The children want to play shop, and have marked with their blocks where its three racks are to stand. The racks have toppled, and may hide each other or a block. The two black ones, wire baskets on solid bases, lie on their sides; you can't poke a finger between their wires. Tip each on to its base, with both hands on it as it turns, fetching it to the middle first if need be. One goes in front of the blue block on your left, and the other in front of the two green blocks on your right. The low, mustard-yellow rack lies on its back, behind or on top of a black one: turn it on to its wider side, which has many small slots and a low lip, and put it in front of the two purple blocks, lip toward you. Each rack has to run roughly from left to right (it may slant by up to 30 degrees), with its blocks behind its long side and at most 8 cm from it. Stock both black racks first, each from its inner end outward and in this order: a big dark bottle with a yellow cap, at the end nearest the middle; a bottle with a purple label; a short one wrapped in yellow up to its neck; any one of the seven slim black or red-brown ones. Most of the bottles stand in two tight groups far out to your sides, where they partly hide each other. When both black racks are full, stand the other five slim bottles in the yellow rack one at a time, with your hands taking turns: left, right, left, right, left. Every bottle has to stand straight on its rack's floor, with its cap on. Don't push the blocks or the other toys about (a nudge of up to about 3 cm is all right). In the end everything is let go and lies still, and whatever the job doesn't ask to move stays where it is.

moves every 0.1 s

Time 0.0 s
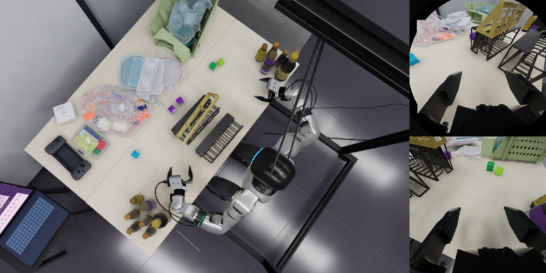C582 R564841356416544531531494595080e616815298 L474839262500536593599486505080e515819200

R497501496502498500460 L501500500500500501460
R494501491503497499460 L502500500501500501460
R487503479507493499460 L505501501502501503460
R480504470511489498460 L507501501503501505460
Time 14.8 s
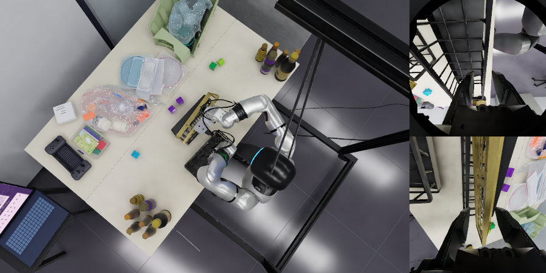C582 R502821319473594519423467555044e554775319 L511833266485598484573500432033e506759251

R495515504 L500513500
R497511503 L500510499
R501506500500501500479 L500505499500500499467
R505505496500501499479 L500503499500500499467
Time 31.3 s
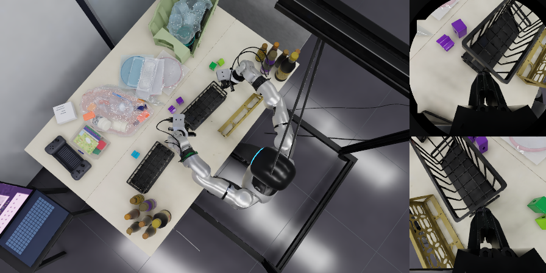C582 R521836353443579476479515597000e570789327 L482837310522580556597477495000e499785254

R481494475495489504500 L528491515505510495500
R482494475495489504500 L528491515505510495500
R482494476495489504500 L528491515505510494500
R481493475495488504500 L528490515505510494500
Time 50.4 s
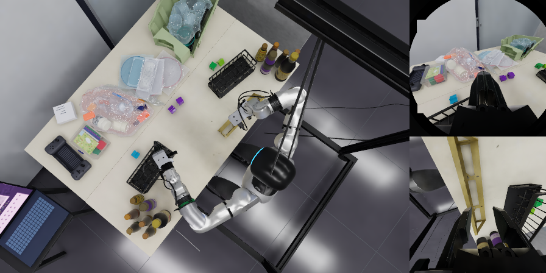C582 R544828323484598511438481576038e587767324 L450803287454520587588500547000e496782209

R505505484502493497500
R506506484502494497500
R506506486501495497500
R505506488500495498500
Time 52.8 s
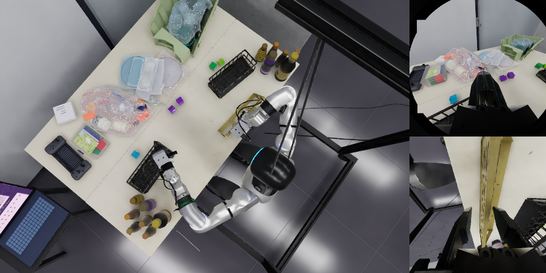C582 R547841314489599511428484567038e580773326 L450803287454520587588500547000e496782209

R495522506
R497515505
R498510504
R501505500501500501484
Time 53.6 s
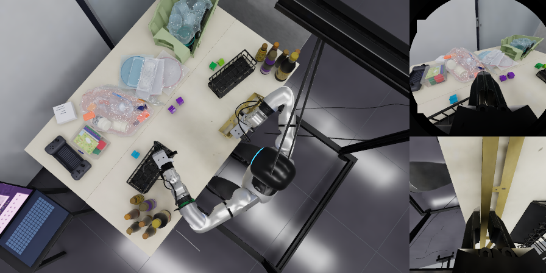C582 R547846314487598513428482567010e579776327 L450803287454520587588500547000e496782209

R502497498500500500490
R501494499500500500490
R501491500500500500490
R501489500
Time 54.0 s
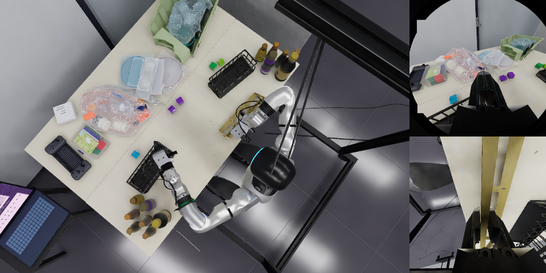C582 R547843314487598513428482567010e579775327 L450803287454520587588500547000e496782209

R502489500
R502493499
R501496499
R501499499
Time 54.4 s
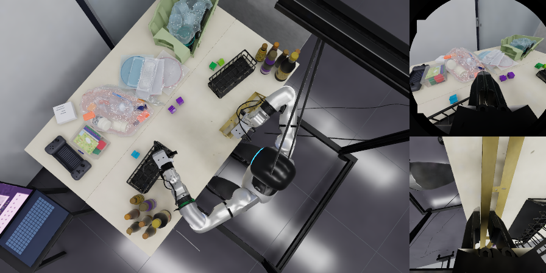C582 R547841314487598512428482567010e580774327 L450803287454520587588500547000e496782209

hold
hold
hold
R493499499501500501490
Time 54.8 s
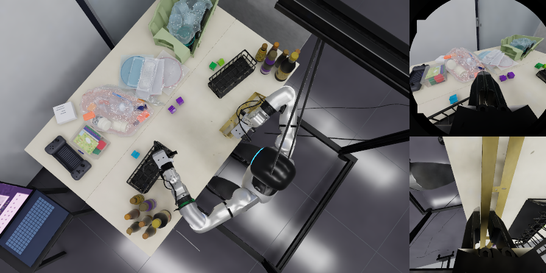C582 R547841314487598513428482567010e578774326 L450803287454520587588500547000e496782209

R486500497502500502490
R474501493503500503490
R466501491504501504490
R465501491504501505490
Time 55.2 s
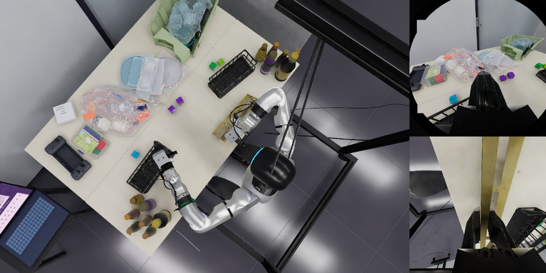C582 R538842310483597515427477564010e568776325 L450803287454520587588500547000e496782209

R464500493504502505490
R462500493504502506490
R459500492505502506490
R473500496503502504490
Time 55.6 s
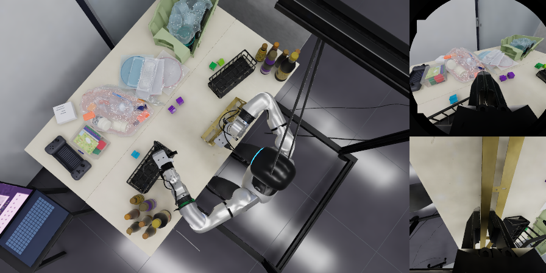C582 R525843306477595520428469562010e557777321 L450803287454520587588500547000e496782209

R473500497503502504490
R468500496504501505490e478498484
R459500493505501506490e472499478
R470499499504502505490
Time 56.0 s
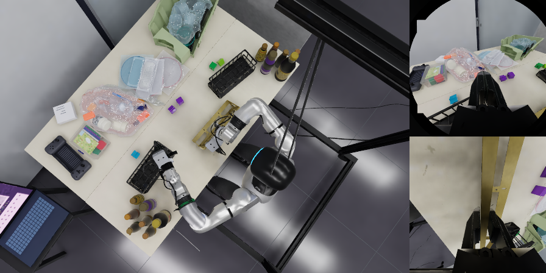C582 R514844303473593523429464561010e548778315 L450803287454520587588500547000e496782209

R470499500504502505490
R465499500506501507490
R460499499507500508490
R459499510509501511490
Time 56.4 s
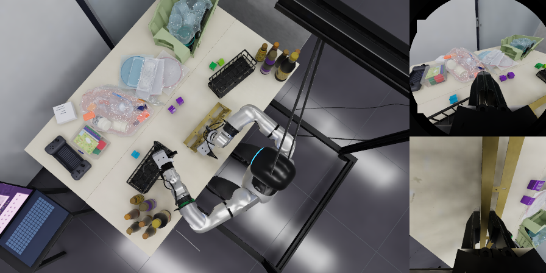C582 R503845301467590528431457558010e543780309 L450803287454520587588500547000e496782209

R458498520511500514490
R468498520510500511490
R472499524511500512490
R471500528512499513490
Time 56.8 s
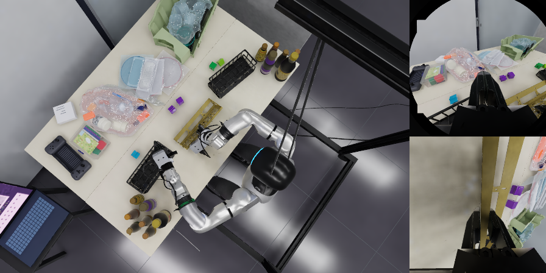C582 R493846306456582537437443552010e540783305 L450803287454520587588500547000e496782209

R474499526510499512490
R475497525510498512490
R478498522510499511490
R479498521510499510490
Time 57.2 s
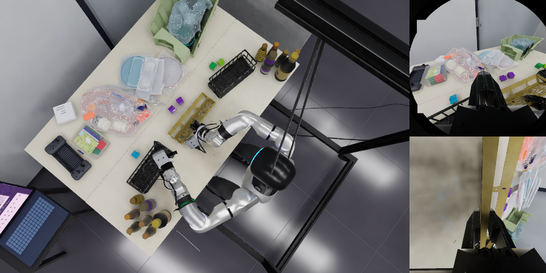C582 R485847313446572543444431546010e540787304 L450803287454520587588500547000e496782209

R481496520509499509490
R486495516506499507490
R489497513505499505490
R490498511505499504490
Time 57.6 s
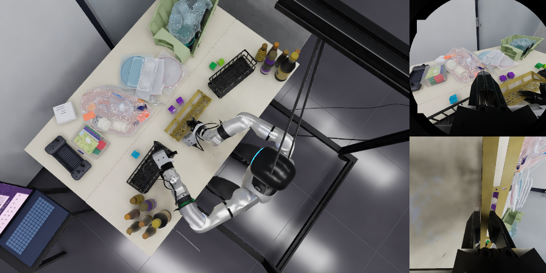C582 R481848316441566546448425541010e539789303 L450803287454520587588500547000e496782209

R491498511505499504490
R491498511505500505490
R491498511505500504490
R493498509504500503490
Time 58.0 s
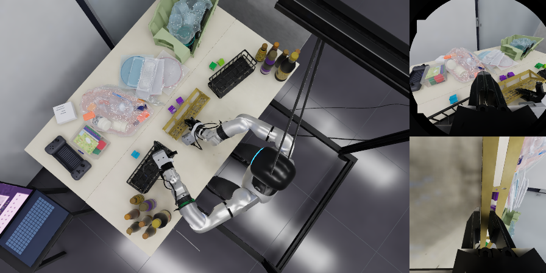C582 R478848318438562548451422539010e539792302 L450803287454520587588500547000e496782209

R496499508503500502490
R498501506503499501490
R498501505
R499500504
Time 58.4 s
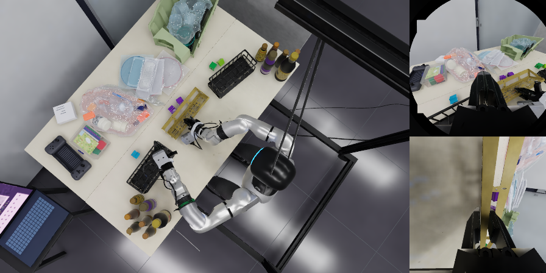C582 R478849319437560549452420537010e539793301 L450803287454520587588500547000e496782209

R500500504
R501500504
R501500503
R501500503
R501500503
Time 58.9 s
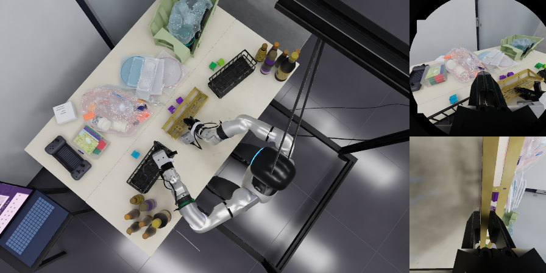C582 R477849319437560549452420537010e539793301 L450803287454520587588500547000e496782209

R501500502
R501500502
hold
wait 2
R502500500500501500530
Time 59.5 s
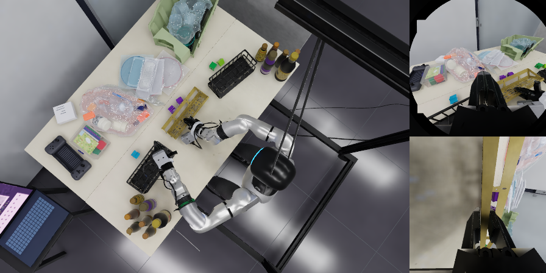C582 R478849320437560549452420536013e539793302 L450803287454520587588500547000e496782209

R504500498500501500530
R505499494499501501523
R506497490499500502506
R508497487
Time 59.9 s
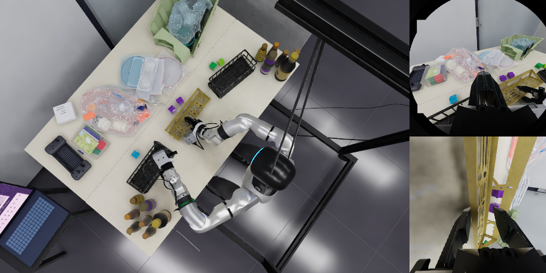C582 R481849319439561550451421536039e540792303 L450803287454520587588500547000e496782209

R508497486
R505497489
R504497490
R503497490
